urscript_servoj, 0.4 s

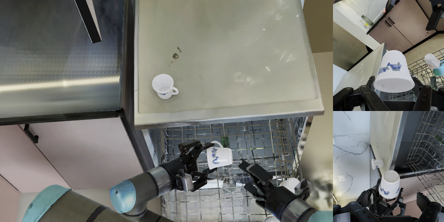R joints 79 -66 148 -234 -42 -105, 487 -58 -531, 72 62 -32, -30 -13 -94, 87. L joints 62 -56 126 -225 -117 -116, 563 26 -569, 50 -78 -39, -69 -9 -71, 70. Camera -1 10 713, 49 10 -87, -1 -99 -12
servoj([1.3816, -1.1528, 2.5749, -4.0873, -0.7352, -1.8286]) # right
rq_move(1) # right
servoj([1.0864, -0.9690, 2.1951, -3.9315, -2.0453, -2.0258]) # left
rq_move(52) # left

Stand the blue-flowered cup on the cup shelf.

servoj([1.5091, -0.9987, 2.3870, -4.1260, -0.8455, -1.7086]) # right
rq_move(0) # right
rq_move(169) # left
